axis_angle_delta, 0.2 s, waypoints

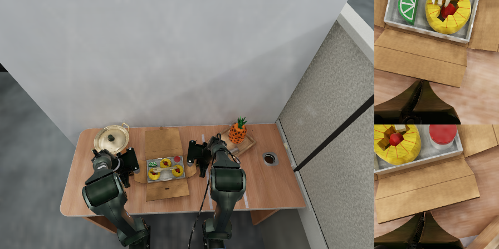R 300 -103 31, 3 29 -96, 99 -15 -1, 0. L 261 210 38, 9 -28 -95, -94 -35 1, 0. Camera -122 -37 1001, 56 -2 -83, -3 -100 0

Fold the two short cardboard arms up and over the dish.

right position: -0.3 2.3 1.5; rotation: 0.52 0.21 -0.83 6.9
left position: 0.4 -2.2 1.0; rotation: -0.52 0.13 0.84 7.8
